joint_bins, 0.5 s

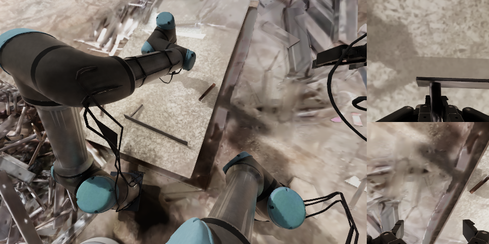R joints 44 -127 110 -95 -71 -41, 371 -372 423, 47 -2 -88, 2 100 -1, 88. L joints 63 -55 88 -129 -86 -37, 692 123 47, 12 2 -99, -17 98 -1, 18. Camera 60 -7 758, 37 6 -93, 6 -100 -5

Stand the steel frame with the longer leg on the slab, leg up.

128 128 128 128 128 128 255 120 129 145 86 160 109 0
